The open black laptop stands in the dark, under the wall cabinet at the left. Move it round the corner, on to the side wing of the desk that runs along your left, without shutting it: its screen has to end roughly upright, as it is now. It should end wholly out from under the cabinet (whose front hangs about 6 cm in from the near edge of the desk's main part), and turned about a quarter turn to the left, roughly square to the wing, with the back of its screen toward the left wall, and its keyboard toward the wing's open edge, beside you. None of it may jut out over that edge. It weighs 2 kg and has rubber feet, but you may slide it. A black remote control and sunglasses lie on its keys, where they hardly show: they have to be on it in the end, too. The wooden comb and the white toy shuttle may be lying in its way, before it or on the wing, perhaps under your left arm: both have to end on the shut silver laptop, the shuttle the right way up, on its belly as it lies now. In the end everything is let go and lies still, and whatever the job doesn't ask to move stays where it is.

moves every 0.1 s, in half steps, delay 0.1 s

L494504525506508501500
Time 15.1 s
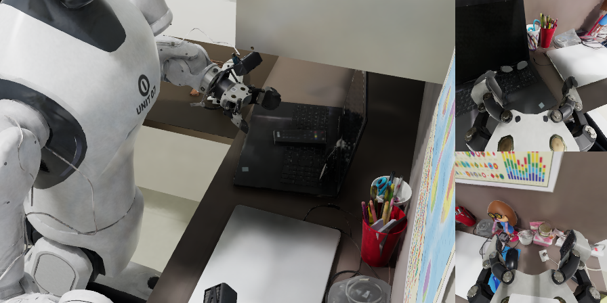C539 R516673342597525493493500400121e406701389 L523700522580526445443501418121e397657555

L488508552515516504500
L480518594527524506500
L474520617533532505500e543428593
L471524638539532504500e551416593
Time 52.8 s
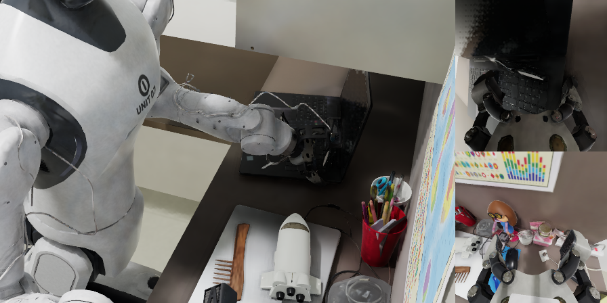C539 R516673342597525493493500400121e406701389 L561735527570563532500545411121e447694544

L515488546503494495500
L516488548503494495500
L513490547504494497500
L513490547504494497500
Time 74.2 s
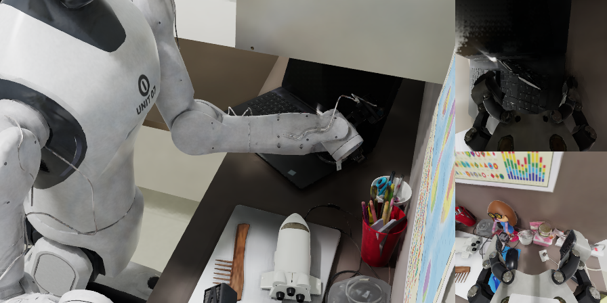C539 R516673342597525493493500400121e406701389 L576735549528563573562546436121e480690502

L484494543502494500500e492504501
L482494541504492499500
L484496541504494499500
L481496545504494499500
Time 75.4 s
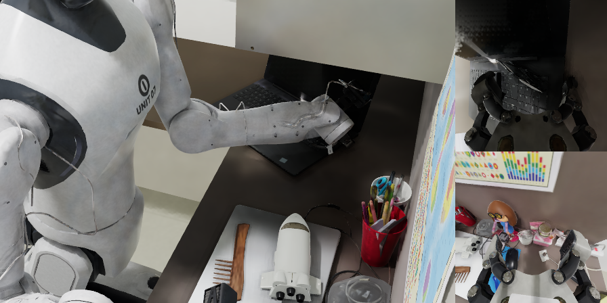C539 R516673342597525493493500400121e406701389 L569735564522563574567546441121e477692507

L479494546502492500500
L479494546504492499500e496502501
L478494544504492499500e496502499
L478496540502492500500
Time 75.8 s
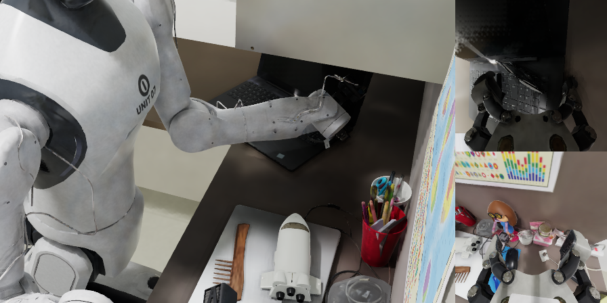C539 R516673342597525493493500400121e406701389 L566735571519563575569546444121e477693508

L478496538502492500500
L476496542504492499500
L473494545504492499500
L500500500500500500500
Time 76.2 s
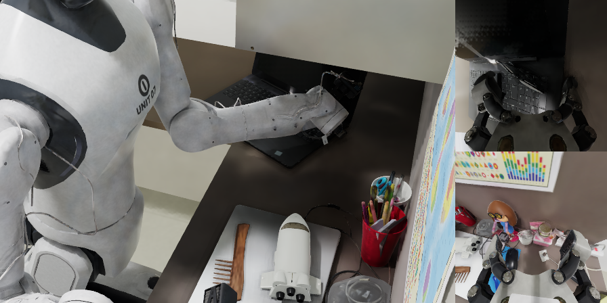C539 R516673342597525493493500400121e406701389 L565735573519564575570545444121e477693508

L500500500500500500500
hold
hold
hold
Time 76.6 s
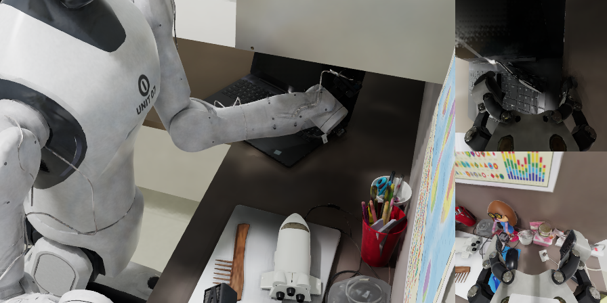C539 R516673342597525493493500400121e406701389 L565734573518564575570545445120e477693508

hold
L500502498
L501502496502498500500
L503504493
L505504493
L500502500
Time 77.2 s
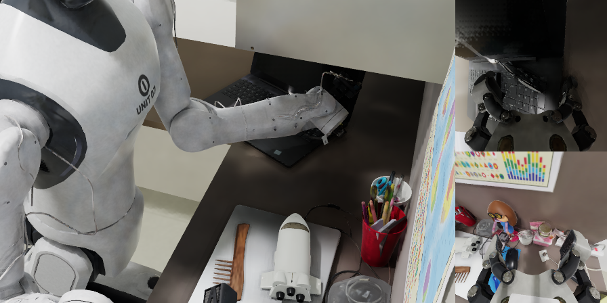C539 R516673342597525493493500400121e406701389 L565735573518563576571545446120e477693508

L495502505
L489502508500498502500
L485502510
L486500512502496502500
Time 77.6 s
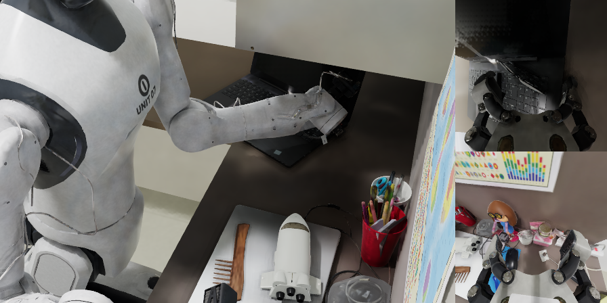C539 R516673342597525493493500400121e406701389 L564735574518563576571545446121e476693508

L482500517
L481500521502494502500
L480498527502492502500e502500498
L479496532502492502500e502498498
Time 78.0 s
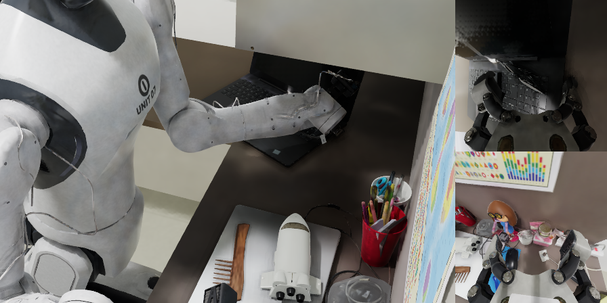C539 R516673342597525493493500400121e406701389 L563735575516563576572545447121e476693508

L479494532502492502500
L480494529502494502500
L481494531502492500500
L478494538504492499500
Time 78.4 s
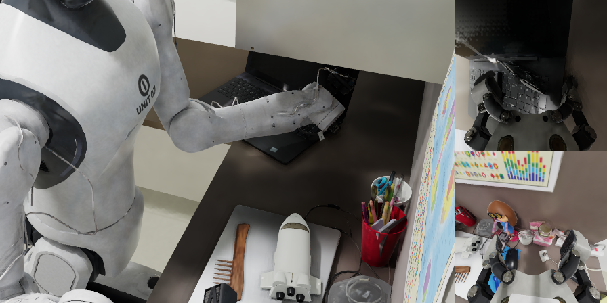C539 R516673342597525493493500400121e406701389 L560735578514564576573545448121e476693508

L476494540504492501500
L474494540504490501500
L474494540504490499500
L472494541504490499500
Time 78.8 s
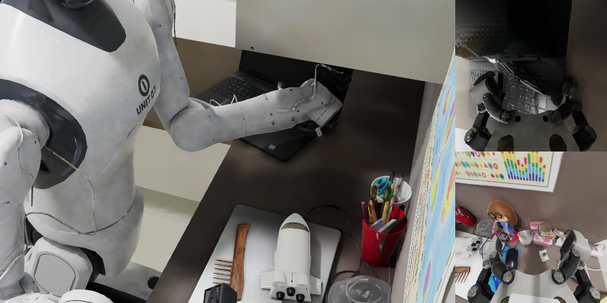C539 R516673342597525493493500400121e406701389 L557735582511564576575545451121e476693509

L472494541504490501500e500500500
L472494541502492502500e502500500
L472496539502492500500
L473496535502492500500
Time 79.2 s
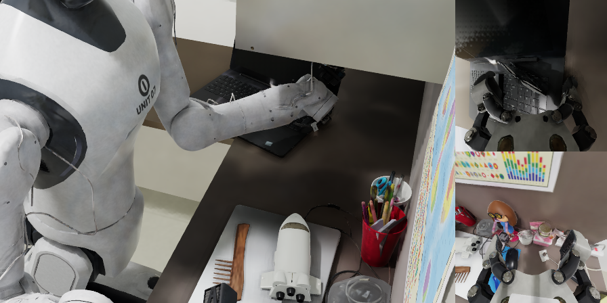C539 R516673342597525493493500400121e406701389 L554735588508564577576545454121e476694509

L471494537504490501500
L470494539504490501500
L468494541504490501500
L468494539504492501500
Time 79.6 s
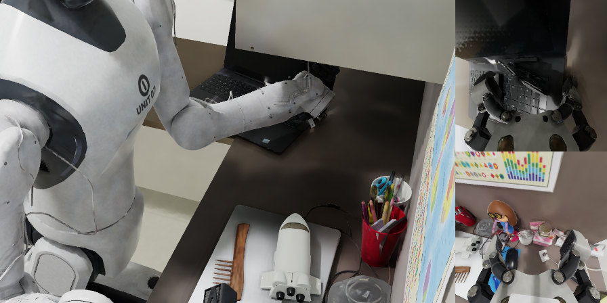C539 R516673342597525493493500400121e406701389 L550735592505563577578546457121e475694510

L468494539504492501500
L468494539502492500500e500500500
L468494539502492500500e502500500
L467496535502490502500
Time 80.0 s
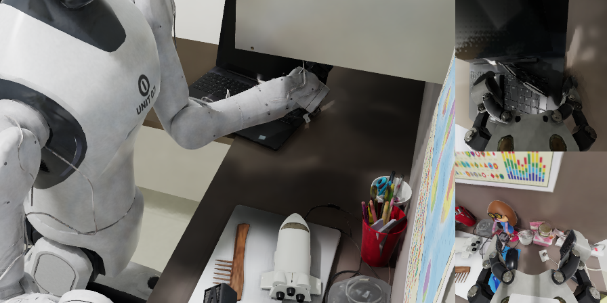C539 R516673342597525493493500400121e406701389 L546735597503563577579545459121e474694511

L471494533504492501500
L469494537504492501500
L466494540504492501500
L465494538504492501500
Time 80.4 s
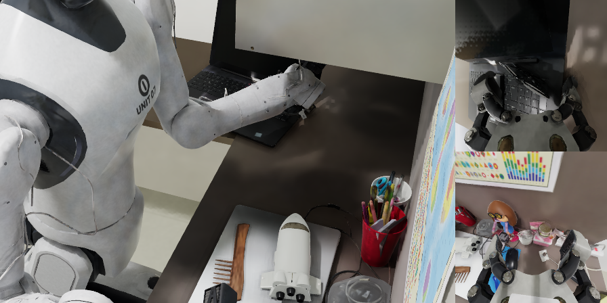C539 R516673342597525493493500400121e406701389 L543735601501563577580546462121e474694512

L465494536502492502500
L465494536502492502500
L463494538504490501500
L463494536504492501500
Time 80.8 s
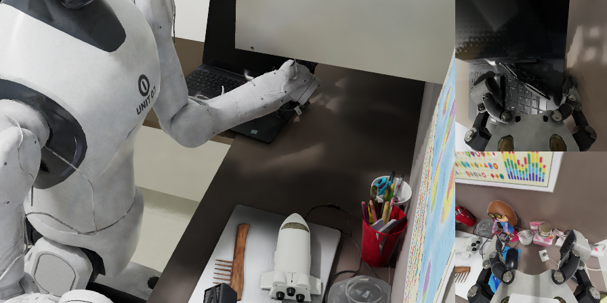C539 R516673342597525493493500400121e406701389 L538735605498563577582546465121e473695514

L465494536502492502500e498500502
L463494536502492502500e500500502
L462494532504490501500
L466494530504492501500
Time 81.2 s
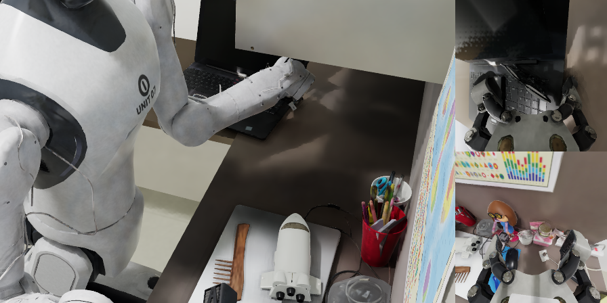C539 R516673342597525493493500400121e406701389 L534735610496563577583546467121e473695514

L464494532502492502500
L461494534502492502500
L461494534504492501500
L460494532504492501500
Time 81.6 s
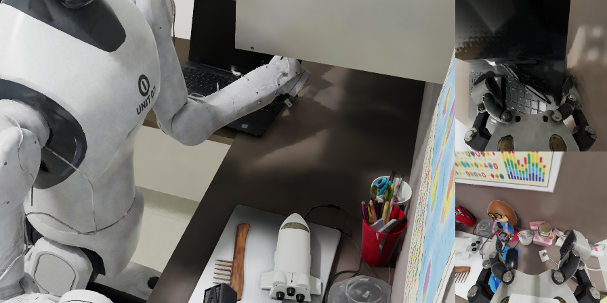C539 R516673342597525493493500400121e406701389 L530735613494563577584545469121e472695516

L460494532504492501500
L459494533502492502500
L460494532502492502500
L459494533505492503500
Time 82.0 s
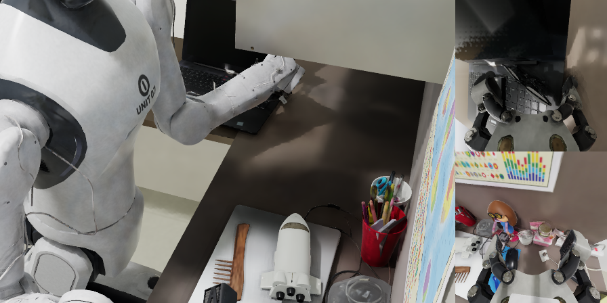C539 R516673342597525493493500400121e406701389 L525735617492564577585545472121e471696517

L459494533505492503500
L460494530502492502500
L458494531502490502500
L458494531502490502500
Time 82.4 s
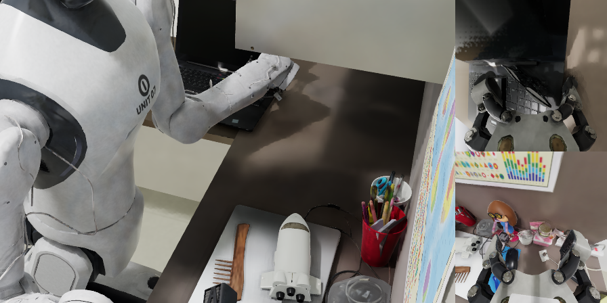C539 R516673342597525493493500400121e406701389 L520735621489564576585545474121e469696519

L458494531502492502500
L458494531505492503500
L458494531505492503500
L458494529502492502500
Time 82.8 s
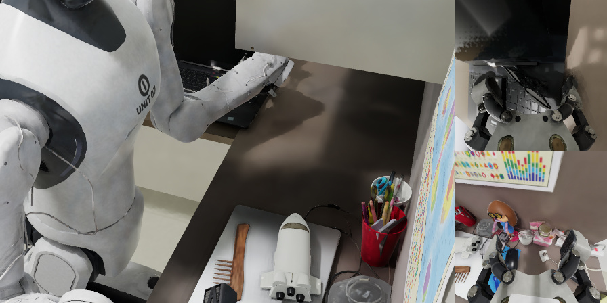C539 R516673342597525493493500400121e406701389 L516735624487563576586545477121e468696520

L456494529502492502500
L458494527503492504500
L463494524503492504500
L469494521502494502500
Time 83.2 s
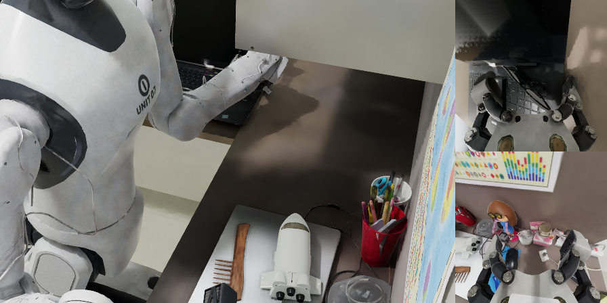C539 R516673342597525493493500400121e406701389 L511735627485564576587546479121e467697522

L471494521504494501500e482502517
L488496512502496502500e488502516
L507500505502500502500
L510498502
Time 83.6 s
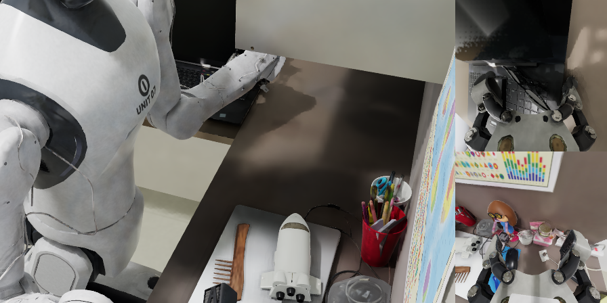C539 R516673342597525493493500400121e406701389 L509735629483563576587546481121e466697524

L508498499
L504500499
L504500499
L504498499
L504498499
hold
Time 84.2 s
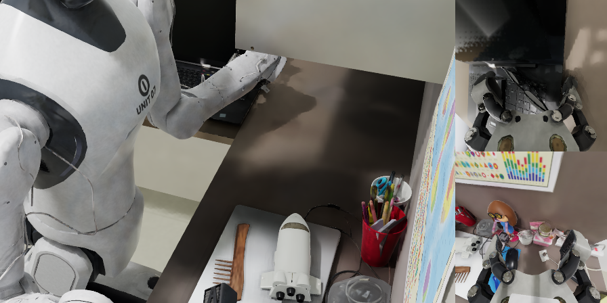C539 R516673342597525493493500400121e406701389 L510735629484563576587546481120e466697524

hold
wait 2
L500474498
L499446496
L501414480503506493500
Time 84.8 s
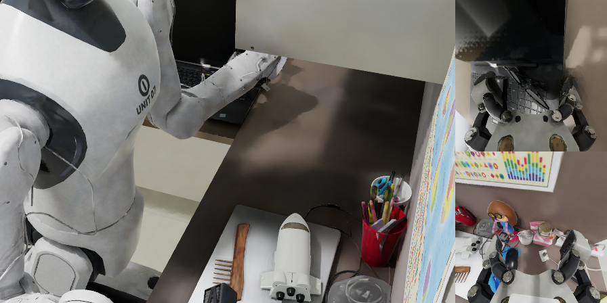C539 R516673342597525493493500400121e406701389 L510730628483563576587546481120e465697523

L498400464502510488500
L492416449502512486500
L491436445504512485500e480502434
L490462451502510488500e486498435
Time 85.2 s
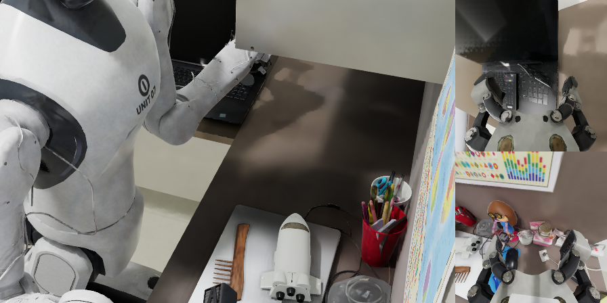C539 R516673342597525493493500400121e406701389 L510713619495563578588539474120e462697517

L492476461500506490500
L493488481499504494500
L497498492
L496500499
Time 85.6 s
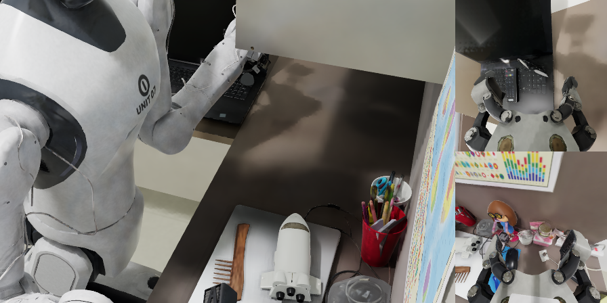C539 R516673342597525493493500400121e406701389 L509710614501563578590534471120e460697510

L496502501
L496502501
L496502501
hold
hold
